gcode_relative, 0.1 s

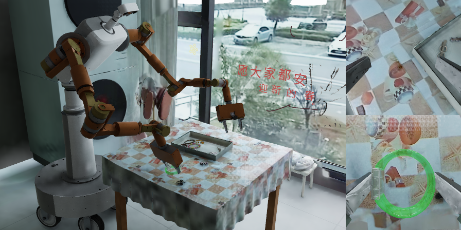R 470 -231 42, 18 37 -91, 90 -44 0, 71. L 676 232 95, 33 -41 -85, -78 -63 0, 84. Camera 999 -1677 881, -32 88 -34, 94 34 0

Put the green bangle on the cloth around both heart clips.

T1 G91 G1 X0.1 Y0.2 Z5.5 A0.0 B0.0 C0.0 S66.9
T2 G91 G1 X0.0 Y0.0 Z0.0 A0.0 B0.0 C0.0 S83.9
